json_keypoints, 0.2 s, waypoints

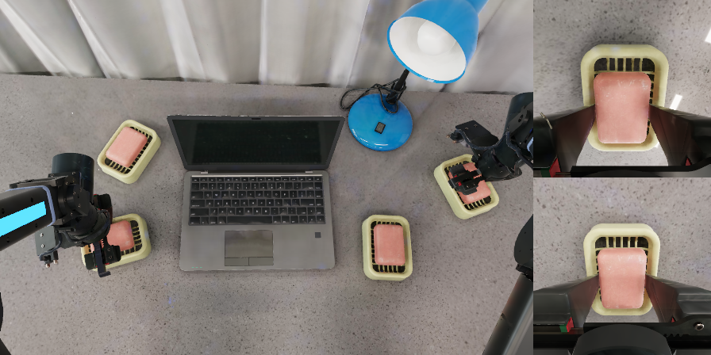R 442 -445 36, 0 1 -100, -32 95 1, 56. L 339 278 39, 0 -1 -100, -96 -27 0, 56. Camera 152 -3 844, 36 -2 -93, -2 -100 2
{"right": {"points": [442.1, -445.5, 156.4, 454.0, -480.7, 36.1, 429.5, -408.9, 36.7]}, "left": {"points": [339.6, 279.3, 159.4, 302.9, 267.9, 39.6, 375.8, 288.7, 39.3]}}

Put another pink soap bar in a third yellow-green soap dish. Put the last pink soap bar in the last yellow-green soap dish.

{"right": {"points": [441.3, -445.1, 156.4, 454.6, -483.0, 36.3, 428.8, -406.5, 36.5]}, "left": {"points": [339.9, 279.4, 159.3, 300.4, 267.2, 39.6, 378.1, 289.4, 39.0]}}
